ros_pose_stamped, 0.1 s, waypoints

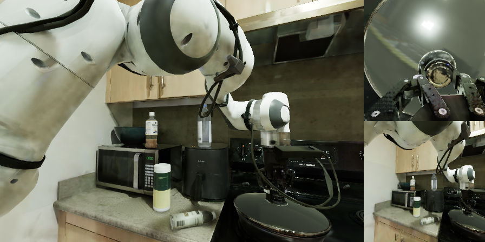R 601 -349 171, -2 1 -100, -58 82 2, 41. Camera -33 -312 394, 90 44 5, 44 -90 1
pose: {position: {x: 0.6014, y: -0.3493, z: 0.1710}, orientation: {x: 0.303, y: -0.953, z: -0.008, w: 0.009}}
gripper: {position: 0.0408}

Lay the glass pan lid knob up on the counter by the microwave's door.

pose: {position: {x: 0.5998, y: -0.3162, z: 0.2375}, orientation: {x: 0.307, y: -0.952, z: -0.001, w: -0.001}}
gripper: {position: 0.0002}
